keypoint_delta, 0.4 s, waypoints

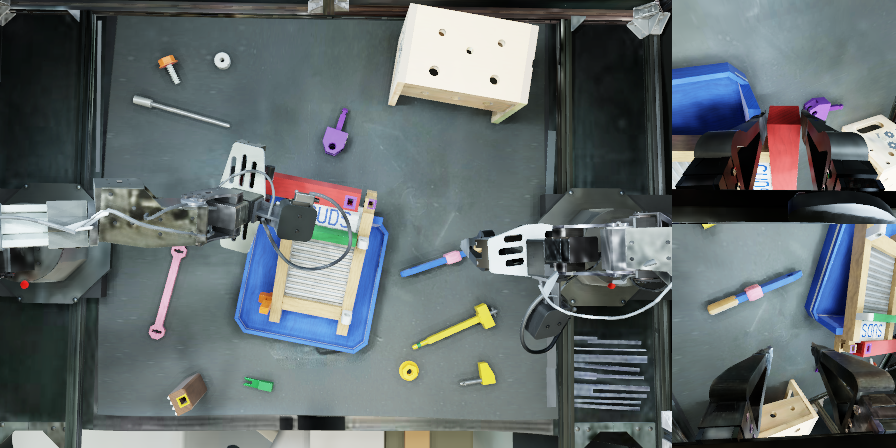R 224 700 5, -39 92 1, -92 -39 -8, 39. L -91 739 100, 28 91 30, 18 -36 92, 29. Camera 859, 2 100 5, 100 -2 0

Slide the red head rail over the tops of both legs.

R500500500496498499504501500 L512499498497510473508489527
